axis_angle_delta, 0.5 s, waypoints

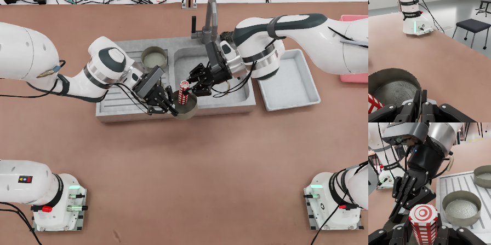R 351 35 231, -21 88 -43, 97 14 -19, 38. L 268 75 194, -48 -71 -52, -83 56 -1, 7. Camera -99 33 1037, 36 1 -93, 0 -100 -1

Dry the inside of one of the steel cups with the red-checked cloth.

right position: -1.6 -1.1 4.3; rotation: -0.71 0.21 0.67 1.9; gripper: 0.0
left position: 0.0 0.0 0.0; gripper: 0.0
